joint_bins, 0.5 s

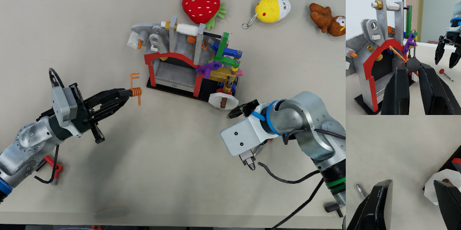R joints -58 -77 46 -8 9 -5 74, 274 -173 93, 17 37 -91, 81 48 35, 47. L joints -23 71 -31 -13 -65 -18 -25, 306 53 178, 45 -89 11, -89 -45 1, 12. Camera 80 -42 663, 36 0 -93, 0 -100 0

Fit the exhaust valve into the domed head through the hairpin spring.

104 135 151 173 98 65 159 150 128 128 128 128 128 128 128 0
